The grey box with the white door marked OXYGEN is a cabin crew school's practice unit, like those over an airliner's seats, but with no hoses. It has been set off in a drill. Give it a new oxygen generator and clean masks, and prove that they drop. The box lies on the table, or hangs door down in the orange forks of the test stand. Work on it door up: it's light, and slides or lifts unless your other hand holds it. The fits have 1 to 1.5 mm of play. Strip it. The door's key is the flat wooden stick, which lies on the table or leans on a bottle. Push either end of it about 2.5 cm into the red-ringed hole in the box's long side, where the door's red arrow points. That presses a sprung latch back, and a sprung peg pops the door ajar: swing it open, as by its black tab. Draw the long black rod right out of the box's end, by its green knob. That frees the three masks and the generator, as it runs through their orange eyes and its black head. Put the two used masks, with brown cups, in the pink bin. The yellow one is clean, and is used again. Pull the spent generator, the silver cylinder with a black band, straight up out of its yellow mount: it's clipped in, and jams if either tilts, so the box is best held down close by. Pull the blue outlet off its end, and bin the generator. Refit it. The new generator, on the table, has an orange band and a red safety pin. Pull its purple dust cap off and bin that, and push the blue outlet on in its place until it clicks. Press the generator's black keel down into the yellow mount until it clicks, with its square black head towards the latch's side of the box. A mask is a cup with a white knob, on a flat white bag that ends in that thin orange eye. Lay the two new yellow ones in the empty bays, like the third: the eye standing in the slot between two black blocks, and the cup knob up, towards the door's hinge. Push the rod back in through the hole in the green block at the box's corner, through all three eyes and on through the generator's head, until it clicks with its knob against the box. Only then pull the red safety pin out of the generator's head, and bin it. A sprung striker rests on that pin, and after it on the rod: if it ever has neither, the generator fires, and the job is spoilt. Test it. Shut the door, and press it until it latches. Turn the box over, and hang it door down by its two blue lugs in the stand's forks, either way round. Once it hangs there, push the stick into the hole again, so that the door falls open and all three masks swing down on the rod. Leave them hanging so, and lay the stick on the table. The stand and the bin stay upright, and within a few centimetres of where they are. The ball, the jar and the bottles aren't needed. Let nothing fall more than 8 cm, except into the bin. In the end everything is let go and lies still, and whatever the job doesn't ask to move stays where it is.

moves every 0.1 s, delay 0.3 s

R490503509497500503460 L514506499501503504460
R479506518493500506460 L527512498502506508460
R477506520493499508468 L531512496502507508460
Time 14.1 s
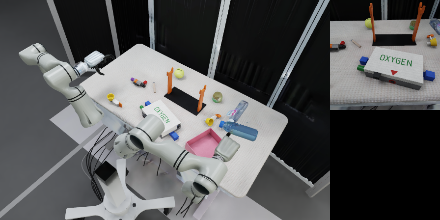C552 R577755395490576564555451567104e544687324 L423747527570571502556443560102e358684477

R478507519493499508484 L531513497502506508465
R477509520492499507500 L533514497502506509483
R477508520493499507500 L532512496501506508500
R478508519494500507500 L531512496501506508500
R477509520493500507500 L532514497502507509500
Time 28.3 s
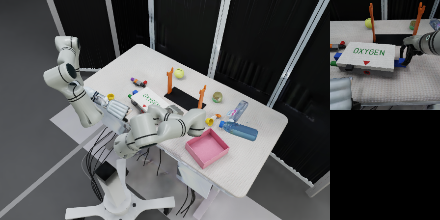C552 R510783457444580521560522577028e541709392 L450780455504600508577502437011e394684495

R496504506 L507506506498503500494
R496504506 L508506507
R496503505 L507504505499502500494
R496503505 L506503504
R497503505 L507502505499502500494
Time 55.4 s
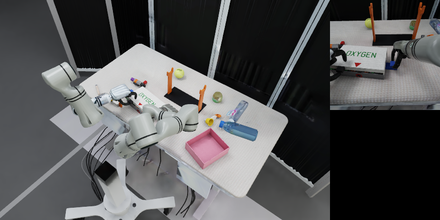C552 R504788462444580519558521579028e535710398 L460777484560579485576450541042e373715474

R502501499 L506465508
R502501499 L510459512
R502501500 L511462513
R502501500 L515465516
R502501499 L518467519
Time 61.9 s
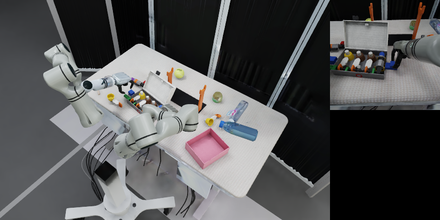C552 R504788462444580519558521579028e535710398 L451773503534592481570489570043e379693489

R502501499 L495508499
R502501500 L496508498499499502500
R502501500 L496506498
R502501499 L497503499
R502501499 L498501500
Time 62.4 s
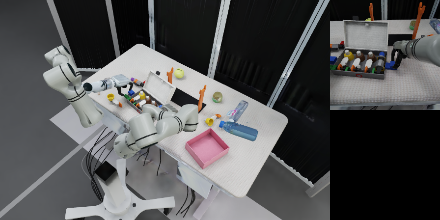C552 R504788462444580519558521579028e535710398 L449777502534592480570490571043e379695488

R502501500
R502501500
R502501499
R502501499
R502501500
R502501500
R502501499
R502501499
R502501500
R502501500
R502501499
R502501499 L500506500500500500487
R502501500 L500510500500500500487
R502501500 L500511499
R502501499 L501507499
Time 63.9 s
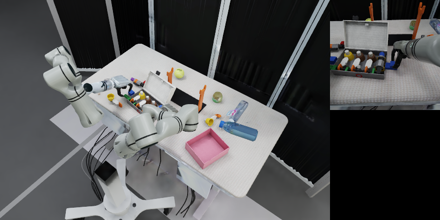C552 R504788462444580519558521579028e535710398 L448779502532592479569492572043e379696488

R502501499 L501506499
R502501500 L500507499
R502501500 L500508499
R502501499 L500508499
R502501499 L501507499
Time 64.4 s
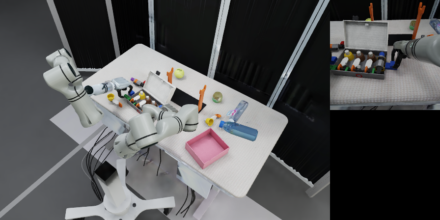C552 R504788462444580519558521579028e535710398 L448783502532592480569492572036e379699487

R502501500 L501504499
R502501500
R502501499
R502501499
R502501500
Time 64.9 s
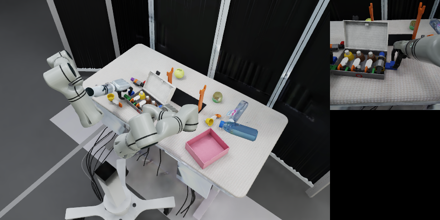C552 R504788462444580519558521579028e535710398 L448786502532592480569492572036e380701487

hold
R502501499
R502501499
R502501500
R502501500
R502501499
R502501499
hold
L500500500500500500467
L500500500500500500467
L500500500500500500486
L500500500500500500486
L500500500500500500486
hold
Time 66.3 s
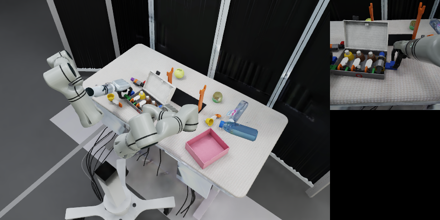C552 R504788462444580519558521579028e535710398 L448786502532592479569492572019e380701487

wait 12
L489500511
L479500522
L472499529
R502501499 L471500528
R502501499 L472500527
R502501499 L472500527
R502501499 L472500527
R502501499 L472501527
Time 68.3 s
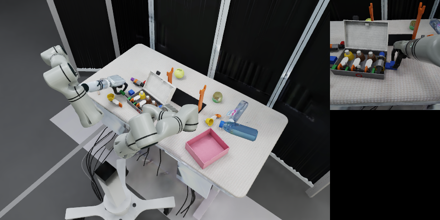C552 R504788462444580520558521579028e535710398 L439786512534592478569491572019e375693487

R502501499 L472501526
R502501499 L472500526
R502501499 L472500526
R502501499 L472500526
R502501499 L472500526
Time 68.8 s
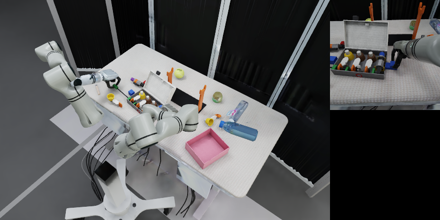C552 R504788462444580520558521579028e535710398 L428786523534592479569491572019e371687487

R502501499 L473500525
R502501499 L476500522
R502501499 L484500515
L489505511
R502501499 L490507509501500501490
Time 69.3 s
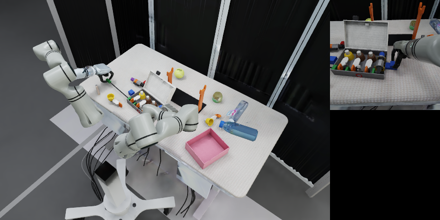C552 R504788462444580520558521579028e535710398 L413786538533592479569492572019e370686486

R502501499 L491507508
L493506506501500501490
L494504505
L495504504
L495503504
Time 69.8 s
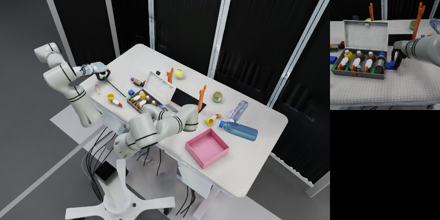C552 R504788462444580520558521579028e535710398 L408788543532593480569492572019e370689486

L495503504
R502501499 L496503504501500501490
L497502502
hold
hold
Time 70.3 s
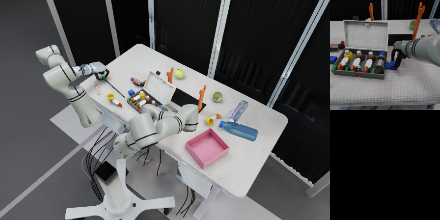C552 R504788462444580520558521579028e535710398 L405790546531593481569492572019e371692485

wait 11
R502501499499500500522 L500500500500500500519
R502501499499500500522 L500500500500500500519
R501501500500501500518 L500500500500500500515
R503498503502501499505 L501500500500500500505
R504497504
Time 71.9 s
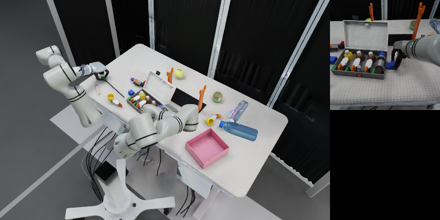C552 R504788461443580518557522579032e535710398 L405790546530593481569492572022e371692485

R505497504
R505496504
R505496504
R505496504
R511476502 L500486500
R517456500 L500472499
R509454509503495497500 L501467496500500499500
R497460518505488496500 L503472490499499498500
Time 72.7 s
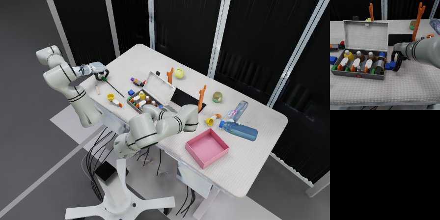C552 R503789461443580518557523579037e535711398 L405790546530594482569492572026e371692485

R488465523507485496500 L506481480496498497500
R488469524507485495500 L508486474495498496500
R492481516505491497500 L504493483497499497500
R492483517505490497500 L505494482497498497500
R489481520506486496500 L507493474496498497500
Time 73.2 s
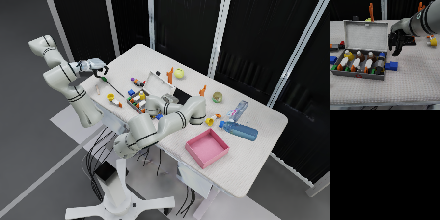C552 R503769466444582513544516588037e541697399 L407778539533592478568493573026e368678485

R487480525508484495500 L510493468494498496500
R487483525507485495500 L510492470495497495500
R487489524507484495500 L510492469495497495500
R486492524507484495500 L510492468494497496500
R487499523507484494500 L510491470494498496500
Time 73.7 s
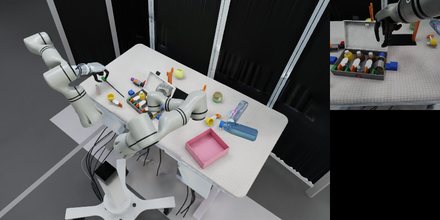C552 R498762474447584508525507597037e542691400 L410775527538588472566495575026e366673484

R486502524507484494500 L510490470494498496500
R485507522506484495500 L511496472495498497500
R485509522506483495500 L512502474496497497500
R485513522507483495500 L513510477496498497500
R487514520506485495500 L512514480497499497500
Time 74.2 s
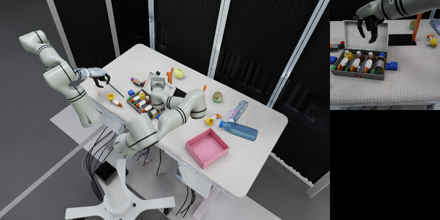C552 R490761486453588502494494600037e541692401 L417771509546581465563498578026e363670481

R491509513504491497500 L508510487
R496509508503496499500 L503504494
R499512506502498499500
R500512505501498499500
R499508504
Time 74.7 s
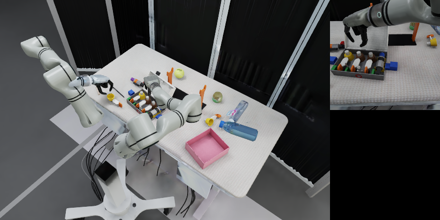C552 R483767494459591499470488595038e538699402 L422775500550578462561499579026e362676481

R501506504502499499500
R501505504
R501505504
R501505504501499500500
R501505504
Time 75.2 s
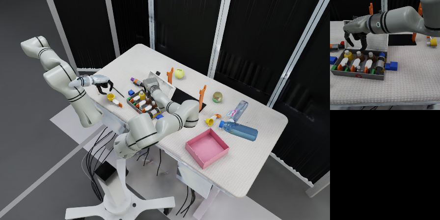C552 R482773495460592498466487593038e535707401 L422775500550578462561499579026e362676481

R502502503
R501499502
R502498503
R503498503
R503498503
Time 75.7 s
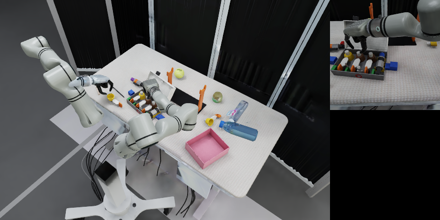C552 R482776496460592498465487593038e534711400 L422775500550578462561499579027e362676481

R503498503
R503498502
R503498502
R502499502
R501498502
R502498502
R502499502
R501499501
R501498501
R501498501
R502499502
R502499502
R502499501
